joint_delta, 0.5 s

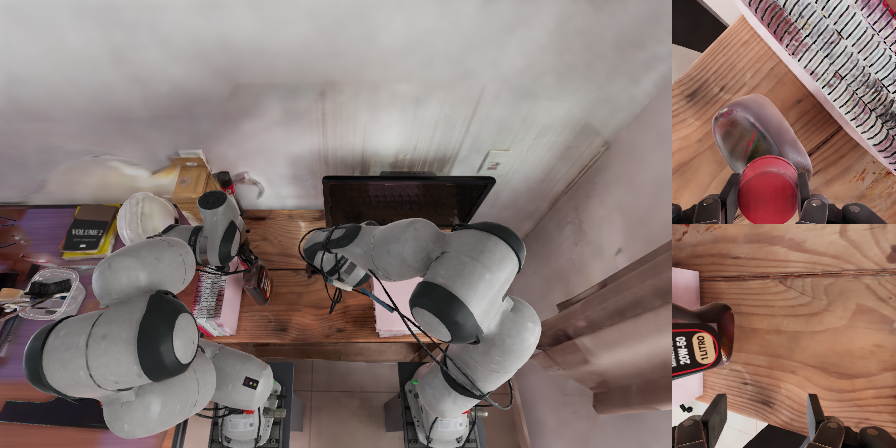R joints 31 8 16 -147 77 163 -28, 330 77 215, 1 47 -88, 0 -88 -47, 61. L joints -17 -18 24 -161 11 143 -141, 362 306 270, -1 -1 -100, 68 73 -1, 44. Camera -120 7 1327, 51 1 -86, 0 -100 -1

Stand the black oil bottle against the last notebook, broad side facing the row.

R496483493488458485536499 L545533527482518556521460
